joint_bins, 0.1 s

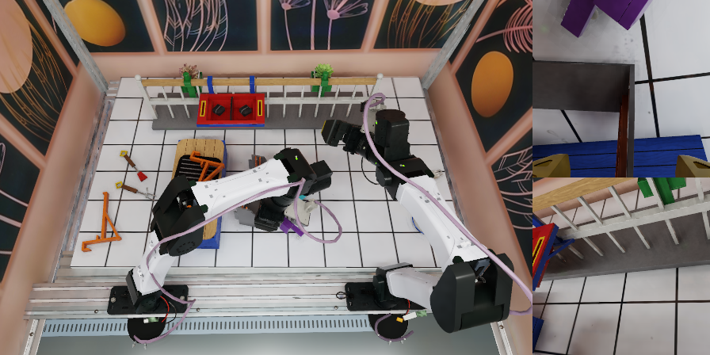R joints 11 67 51 -13 -11 23, 365 -203 230, 80 35 -48, 13 -89 -43, 93. L joints -64 121 108 -89 -12 37, 194 -1 111, 9 27 -96, -98 21 -3, 46. Camera -164 1 945, 48 0 -88, -1 -100 0

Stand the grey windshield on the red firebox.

128 128 128 128 128 128 255 128 128 128 128 129 129 129
